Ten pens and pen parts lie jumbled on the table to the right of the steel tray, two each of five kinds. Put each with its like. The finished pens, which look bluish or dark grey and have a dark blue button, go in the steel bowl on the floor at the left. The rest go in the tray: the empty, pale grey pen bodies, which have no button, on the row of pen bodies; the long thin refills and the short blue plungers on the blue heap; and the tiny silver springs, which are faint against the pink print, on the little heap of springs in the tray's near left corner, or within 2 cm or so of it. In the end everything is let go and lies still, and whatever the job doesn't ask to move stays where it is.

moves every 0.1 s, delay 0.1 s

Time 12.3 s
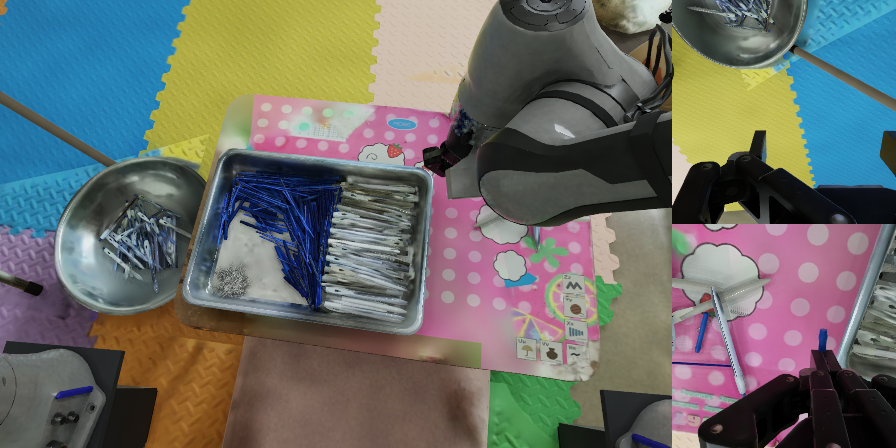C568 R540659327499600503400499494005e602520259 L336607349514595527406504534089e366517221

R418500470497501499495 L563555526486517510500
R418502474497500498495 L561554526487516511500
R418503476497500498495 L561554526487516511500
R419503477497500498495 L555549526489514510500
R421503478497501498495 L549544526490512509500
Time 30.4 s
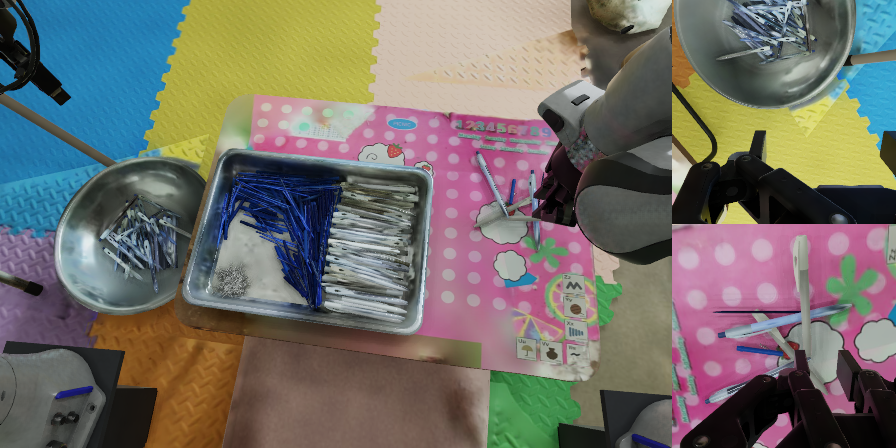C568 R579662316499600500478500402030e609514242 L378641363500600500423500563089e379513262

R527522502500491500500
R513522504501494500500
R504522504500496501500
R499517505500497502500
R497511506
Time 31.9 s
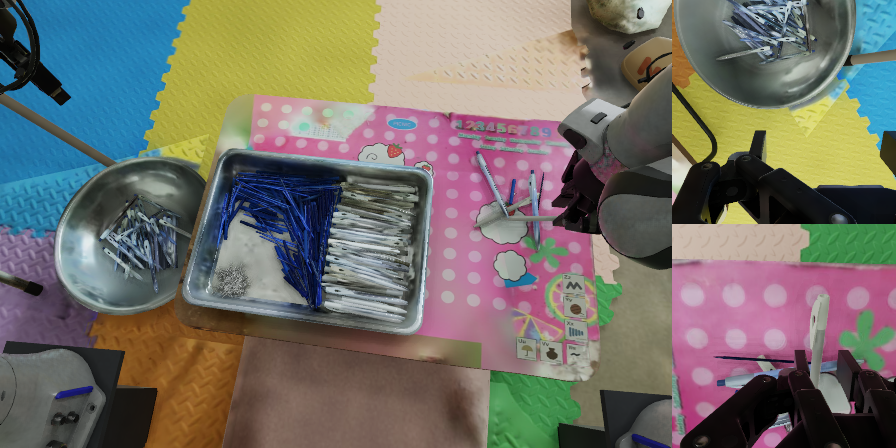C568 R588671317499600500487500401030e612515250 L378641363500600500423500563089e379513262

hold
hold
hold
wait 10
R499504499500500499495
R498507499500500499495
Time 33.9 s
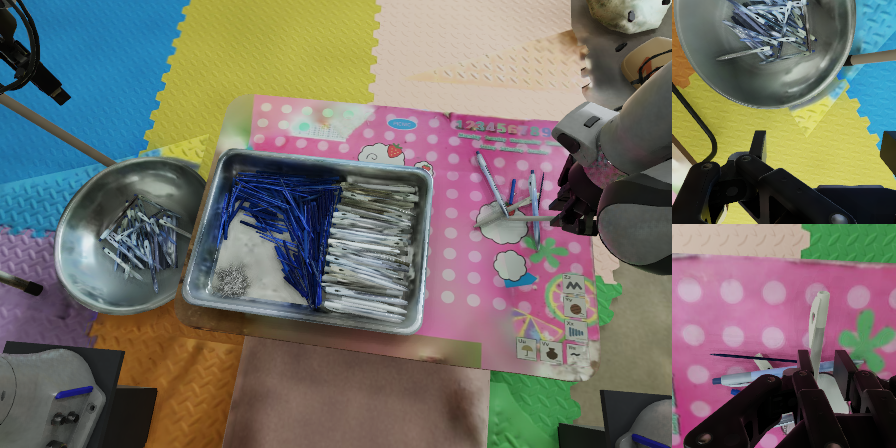C568 R587672316501600500489500401025e612516252 L378641363500600500423500563089e379513262

R498516503
R498514503
R497511504
R496509504
R496507504
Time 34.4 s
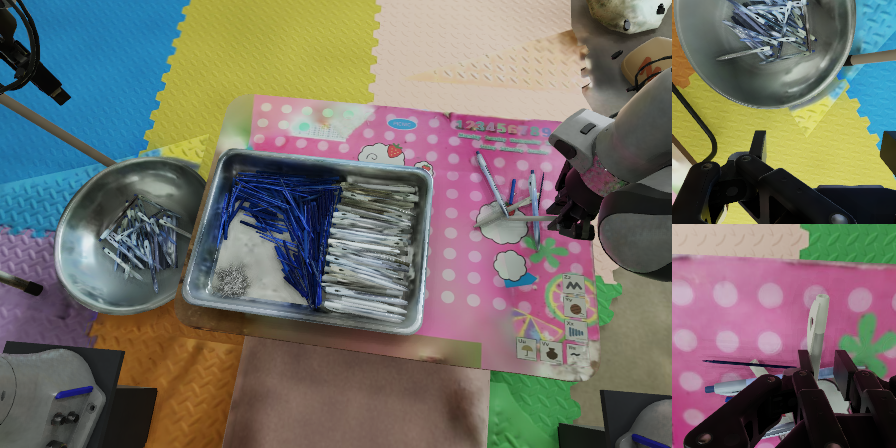C568 R587675316501600500489500401025e612517255 L378641363500600500423500563089e379513262

R496506505
R496506505
R497506504
R498505503
R499503502
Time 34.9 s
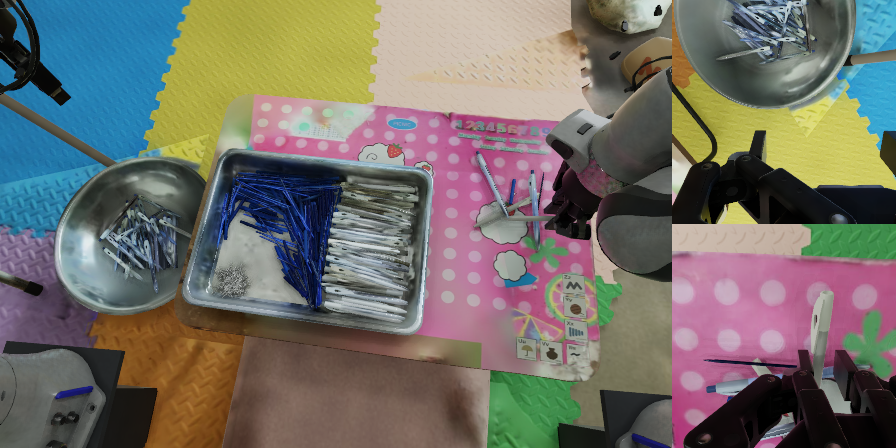C568 R586676316500600500488500401025e612517257 L378641363500600500423500563089e379513262

hold
hold
hold
hold
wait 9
R500499498
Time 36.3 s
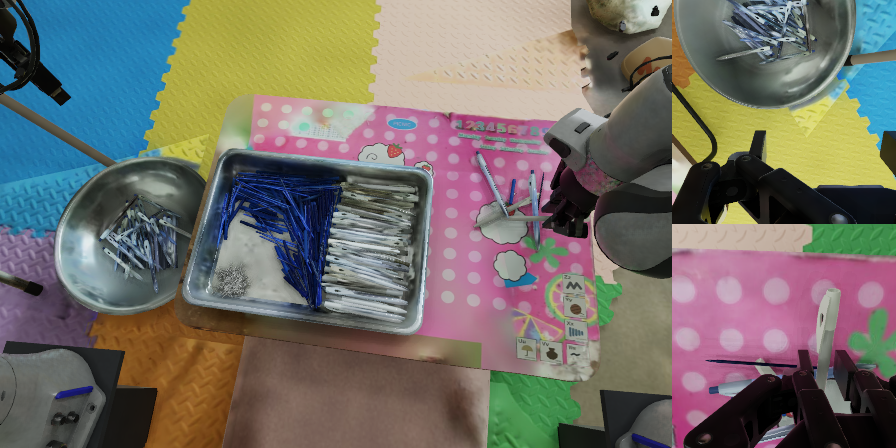C568 R586676317500600500488500401025e612518258 L378641363500600500423500563089e379513262

R500500498
R500500497
R501500497500500500475
R501500498500500500475
R500500499500500500478
R500500500500500500489
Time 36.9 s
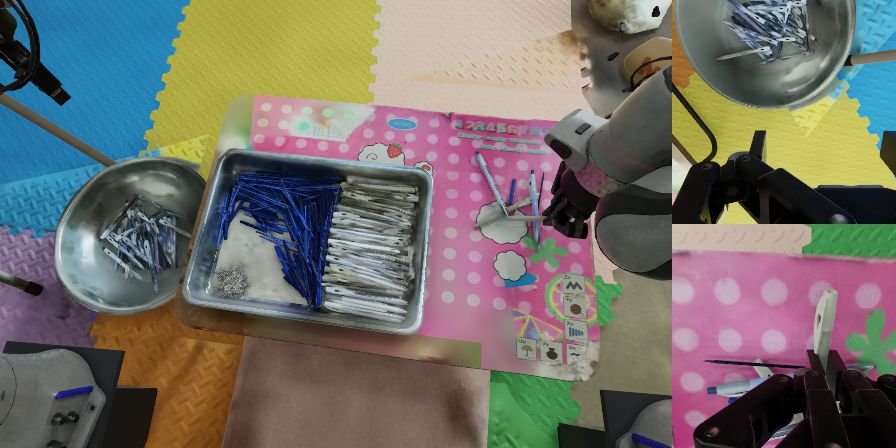C568 R586676317500600500488500401010e612518258 L378641363500600500423500563089e379513262

R500500500500500500491
R499500500500500500491
R499500500500500500491
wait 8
R508496500
R516493499
R519478498
R519465497
R510451496
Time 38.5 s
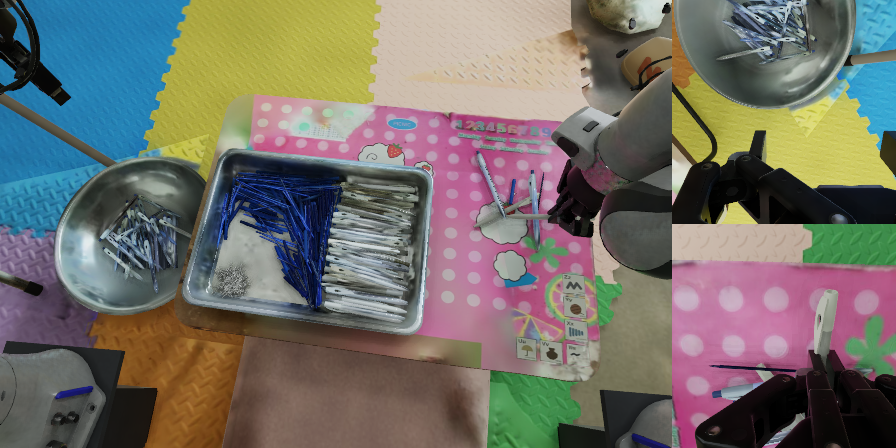C568 R589674317500600500487500401009e613517254 L378641363500600500423500563089e379513262

R500441495500499501491
R475447493500498502491
R454456490500498504491
R429473488500498506491
R413487489499499508491
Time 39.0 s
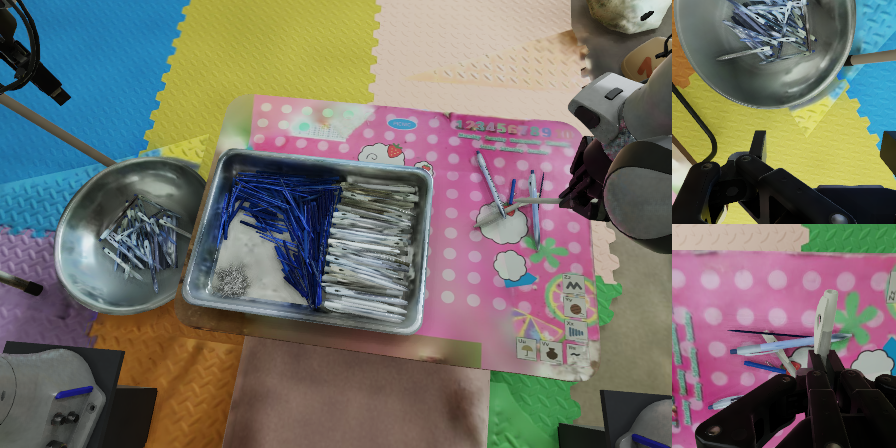C568 R583657316499600502487502401009e610513235 L378641363500600500423500563089e379513262

R404496490498500509491
R400501493497501510491
R398504496497501510491
R395506498497502511491
R397508499497502511491
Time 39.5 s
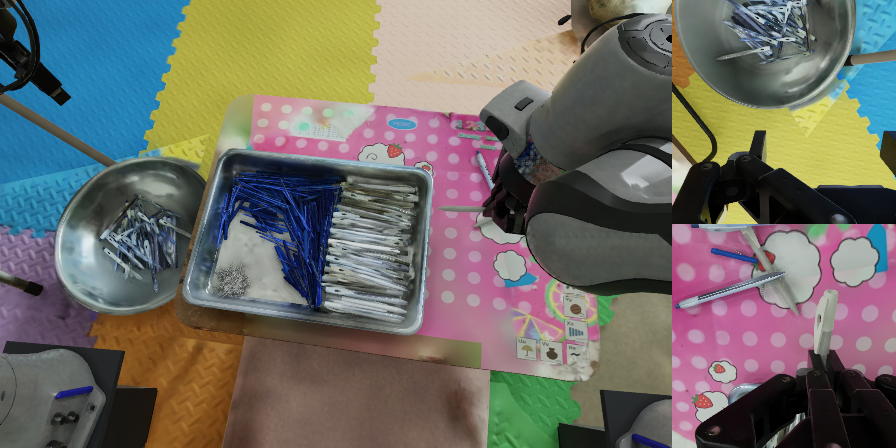C568 R550653311492600504489503401009e606513235 L378641363500600500422500563089e379513262

R400509501497501510491
R411518502497501509491
R420526503497501509491
R440541504497501507491
R458553506497502505491
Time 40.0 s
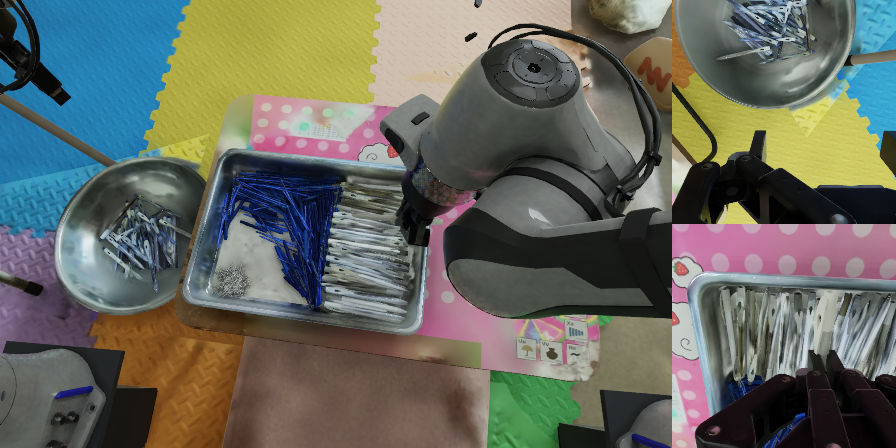C568 R518654308482598505488503401009e600517250 L378641363500600500422500563089e379513262

R475556509497502503491
R486554510497501502491
R491543510
R493533510
R494522509
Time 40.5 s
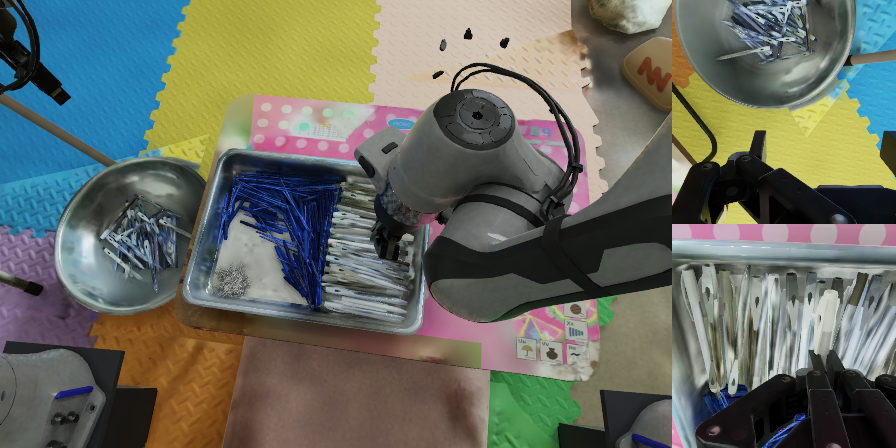C568 R512670308480598503488500401009e593525265 L378641363500600500422500563089e379513262

R495514508
R496509508
R497507508
R498507508
R498508508
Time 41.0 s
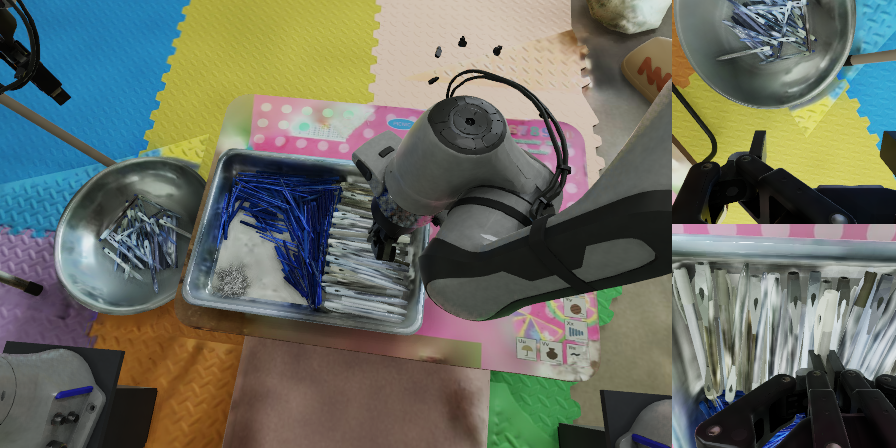C568 R511672308479598503487500401009e591527267 L378641363500600500422500563089e379513262

R498508506
R498507504
R498504502
R499502501
hold
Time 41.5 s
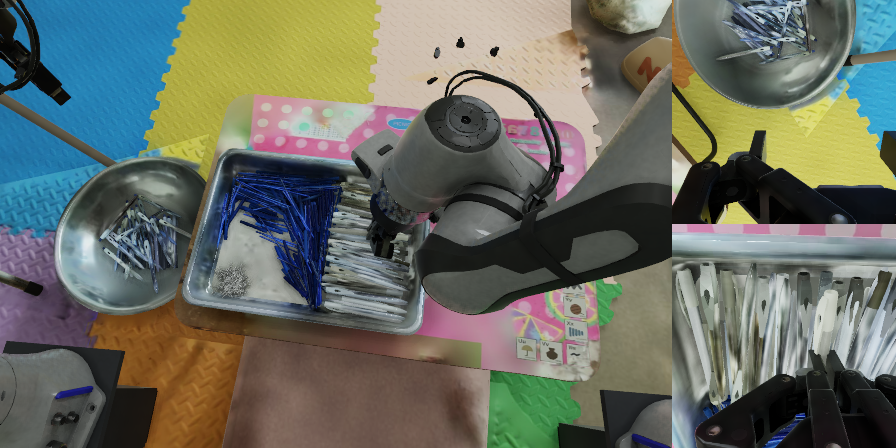C568 R510675310479598502487500401009e590529269 L378641363500600500422500563089e379513262

R500498500
R501498499
R501498499
R502498499
R502498500
R502498500
R502498500
R502498500
R502498500
R502498500
R502499499
R502499499
R502500499
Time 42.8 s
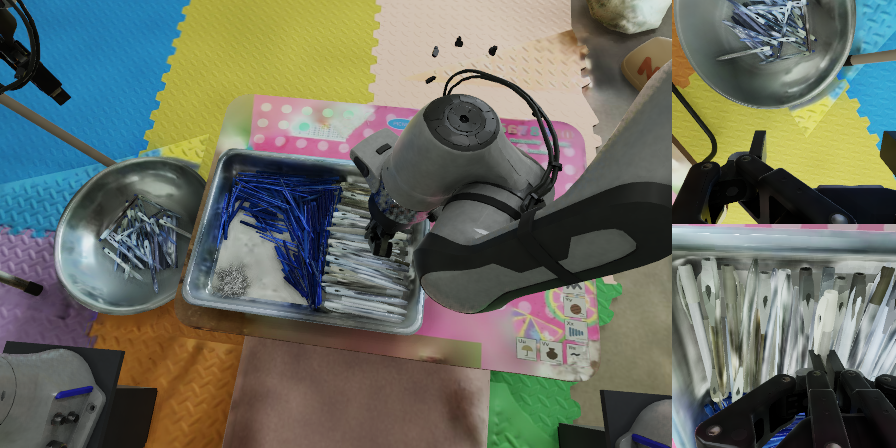C568 R510674310479598503487500401009e590529269 L378641363500600500422500563089e379513262

R502500498
R502500498
R502500499
hold
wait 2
R500500500500500500514 L509501498
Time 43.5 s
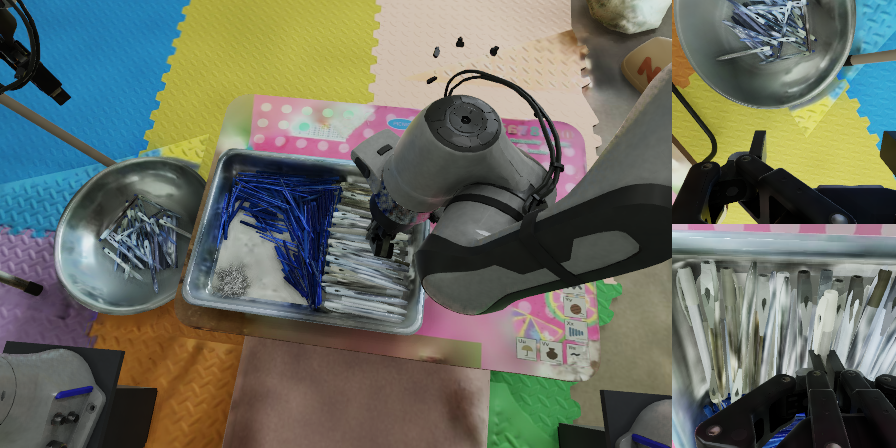C568 R510674310479598503487500401009e590529269 L378641363500600500422500563089e379513262

R500500500500500500512 L517501497
R500500500500500500511 L536503493500499500500
L551505490500498500500
R500491500 L570507485500494499500
R500483500 L582509482501491498500
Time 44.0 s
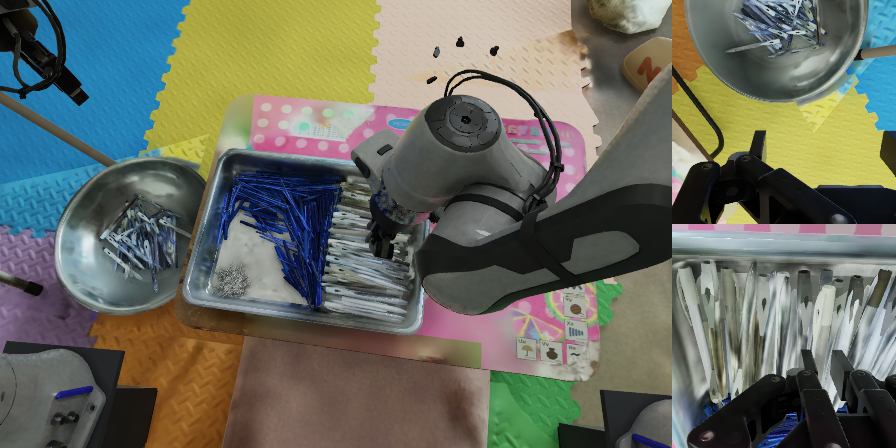C568 R510674310479598503487500401020e591528268 L388641363500600500421500562089e381513262

R504465500 L589509481501488497500
R508451499 L591510481502486496500
R526450503 L591511483503485495500
R542454506499500498500 L590511484504484495500
R565470511499500496500 L590511485504484496460
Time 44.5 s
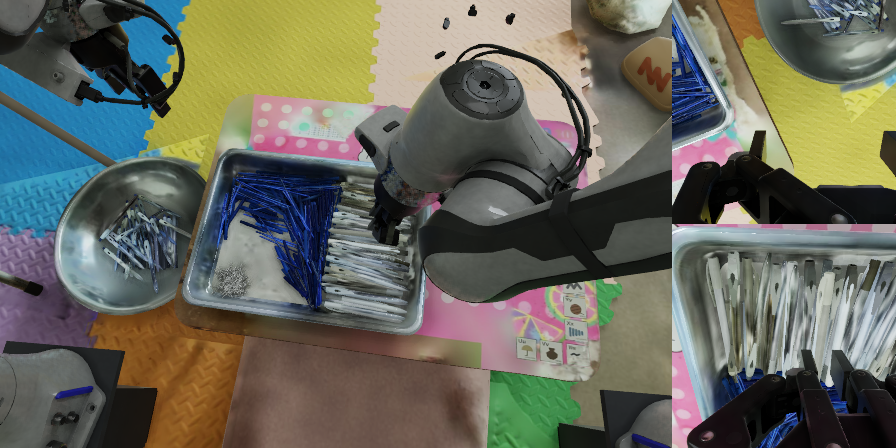C568 R512662312478598503487500401020e597523262 L422644356501600499413501550089e387514263

R579484514499499494500 L591511487503483496460
R588493516499499494500 L592510489503483496460
R589497517498499494500 L593510491503484495460
R588497517498499495500 L594510492503484495462
R587496518498499495500 L594510493503484495472
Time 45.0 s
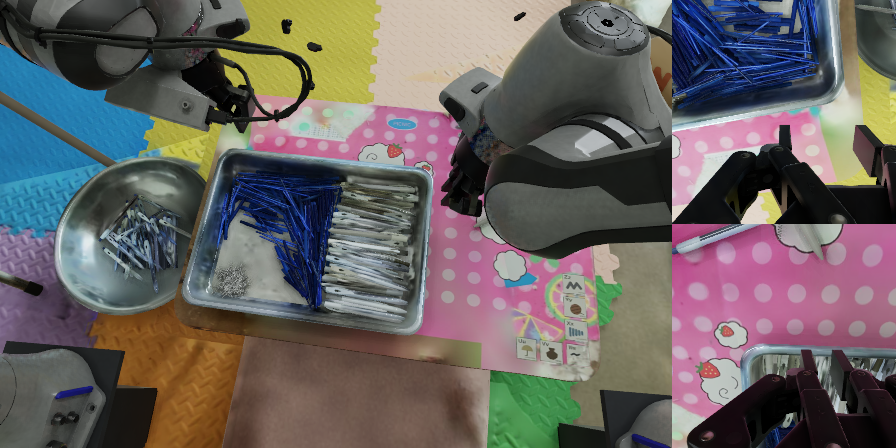C568 R543657320485599502488501401020e605516250 L455647348504600502405503532049e397516266

R586495519499499495500 L595510493504483496482
R585495520499498495500 L595511494504483496492
R584495521499498496500 L596511495504484497500
R584496522499498495500 L595511496505485497500
R584497522499498495500 L595511497505485497500
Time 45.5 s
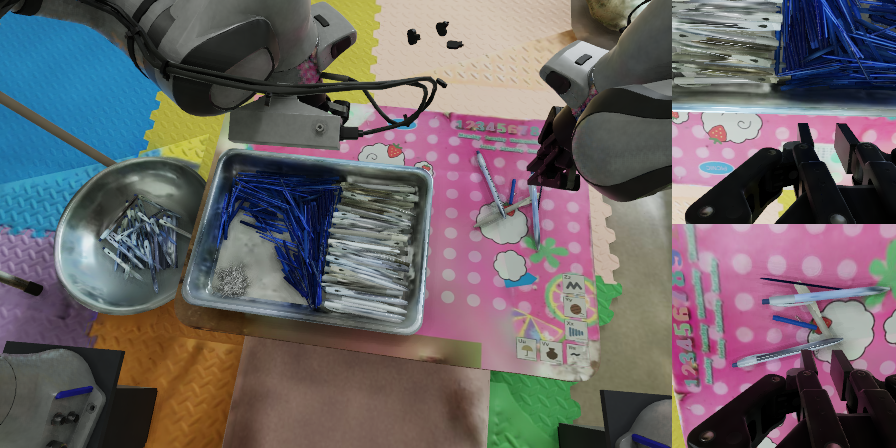C568 R577656329492600501489500401020e611514245 L490650341507600505401506512026e411522271

R584498523499498495500 L595510497505485498500
R576499521498498495500 L596510497505485498500
R569499521498497496500 L596509497505485499500
R555499521498498497500 L595509498505485499500
R545500521499498498500 L593509500505485500500
